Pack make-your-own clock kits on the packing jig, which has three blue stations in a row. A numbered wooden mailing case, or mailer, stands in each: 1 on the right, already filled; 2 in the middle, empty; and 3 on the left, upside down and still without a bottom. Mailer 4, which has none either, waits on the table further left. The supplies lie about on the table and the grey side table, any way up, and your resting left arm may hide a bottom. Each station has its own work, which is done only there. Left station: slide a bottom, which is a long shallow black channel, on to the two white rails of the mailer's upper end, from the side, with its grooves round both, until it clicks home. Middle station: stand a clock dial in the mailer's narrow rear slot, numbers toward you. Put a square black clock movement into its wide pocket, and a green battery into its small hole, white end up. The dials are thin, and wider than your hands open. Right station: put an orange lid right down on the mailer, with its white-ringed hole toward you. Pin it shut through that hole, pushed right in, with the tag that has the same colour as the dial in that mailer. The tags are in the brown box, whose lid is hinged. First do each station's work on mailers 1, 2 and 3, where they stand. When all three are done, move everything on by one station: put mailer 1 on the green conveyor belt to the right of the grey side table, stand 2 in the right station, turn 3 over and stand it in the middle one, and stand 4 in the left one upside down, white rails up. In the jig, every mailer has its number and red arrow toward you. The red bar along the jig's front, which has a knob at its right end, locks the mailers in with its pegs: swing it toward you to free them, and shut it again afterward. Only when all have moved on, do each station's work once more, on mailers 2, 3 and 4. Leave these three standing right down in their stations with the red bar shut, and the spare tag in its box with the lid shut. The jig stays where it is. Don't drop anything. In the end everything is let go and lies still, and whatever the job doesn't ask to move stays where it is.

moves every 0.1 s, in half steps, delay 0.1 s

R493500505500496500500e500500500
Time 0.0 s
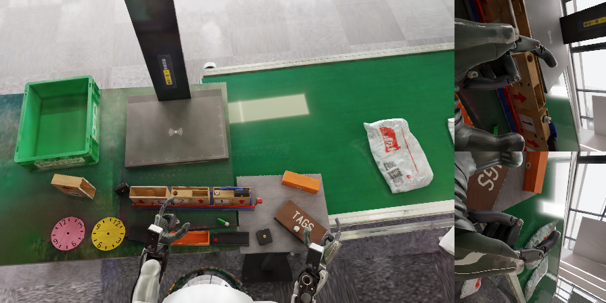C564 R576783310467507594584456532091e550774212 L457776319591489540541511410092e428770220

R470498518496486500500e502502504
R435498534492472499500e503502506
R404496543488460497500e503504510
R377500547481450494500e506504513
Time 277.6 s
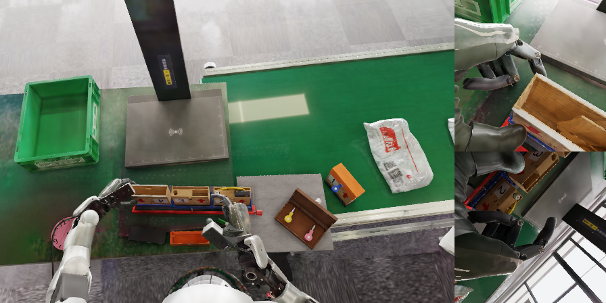C564 R486748315419547536513454588063e558776240 L408796346571570500499500400039e383754258

L498504498
hold
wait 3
L498506498
L498510500500500498490
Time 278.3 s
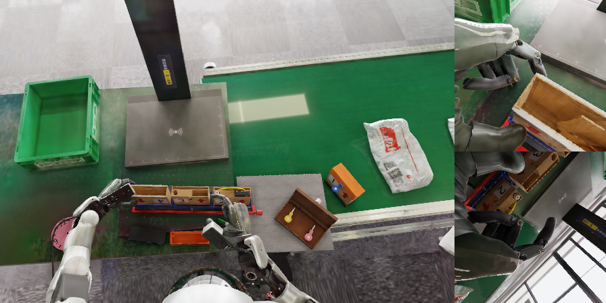C564 R486748315419547536513454588063e558776240 L408796346571570500500500400039e383754259

L498512500
L500512500500500498490
L500512500
L500508500500500498490
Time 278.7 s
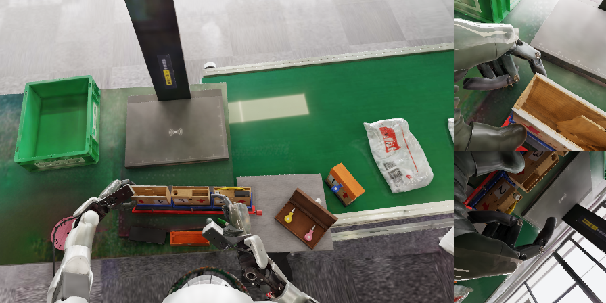C564 R486748315419547536513454588063e558776240 L408798346572569500500500400039e383754259

hold
hold
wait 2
L502502500500500500527
L502500500500500500527
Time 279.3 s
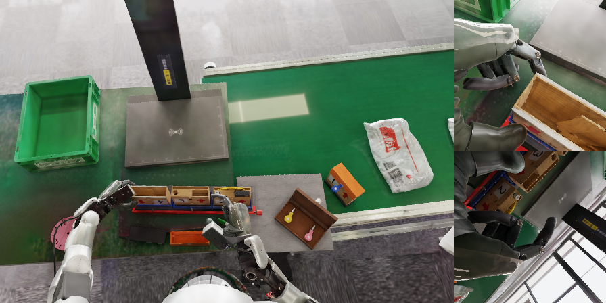C564 R486748315419547536513454588063e558776240 L408799346572569500500500400039e384754260

L500500500500500500521
L498500500500498500506
hold
hold
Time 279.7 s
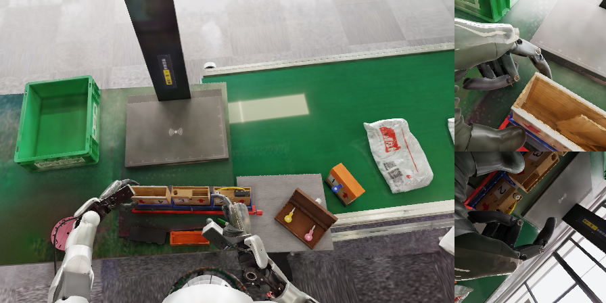C564 R486748315419547536513454588063e558776240 L408799345573569500500500400058e384754260

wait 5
L492492501
L484484500
L476480499
L476480499
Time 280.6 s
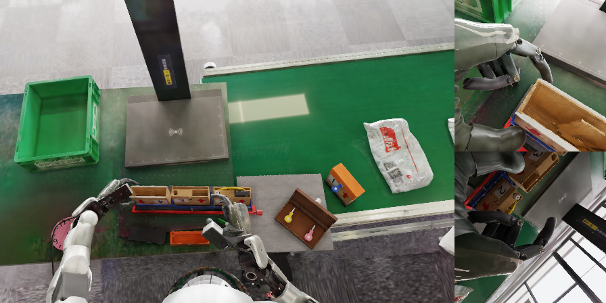C564 R486748315419547536513454588063e558776240 L406797346573569500500500400058e383753259

L476480499
L476480501
L476480501
L476478501
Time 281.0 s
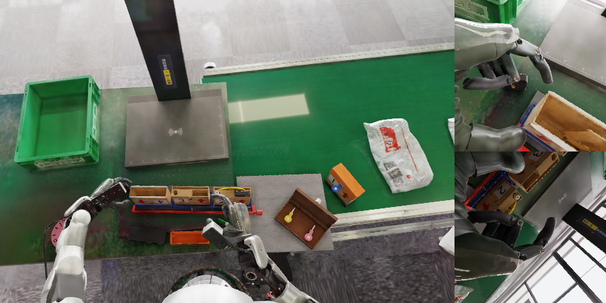C564 R486748315419547536513454588063e558776240 L402793345573569500500500400058e380752258

L476478501
L476478501
L476478501
L476478501
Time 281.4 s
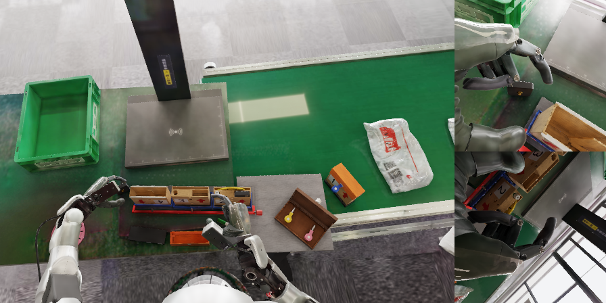C564 R486748315419547536513454588063e558776240 L397789345573569500500500400058e377750258

L482484500
L490492501
L498496500
hold
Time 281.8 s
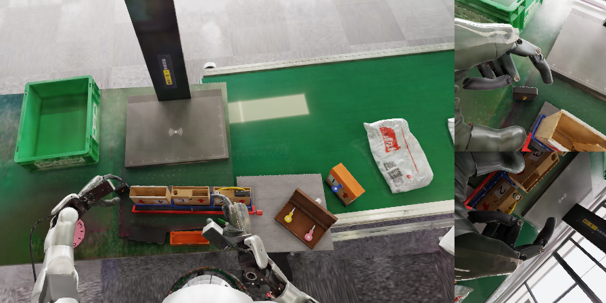C564 R486748315419547536513454588063e558776240 L395786346573569501500500400058e375749258

hold
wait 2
R510512513498500496500e507500505
R539542544488500485500e524498517
R582570579479500474500e546496533
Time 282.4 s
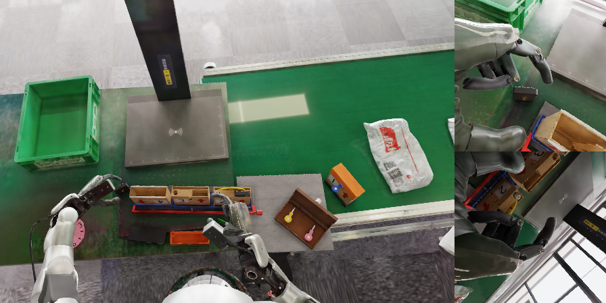C564 R488750317420549535512456589063e560776241 L395786346573569500500500400058e375748258

R616574597474500471500e559492543
R630558594475500477500e564488545
R621532575480502484500e557486540
R584512545489502489500e539488526
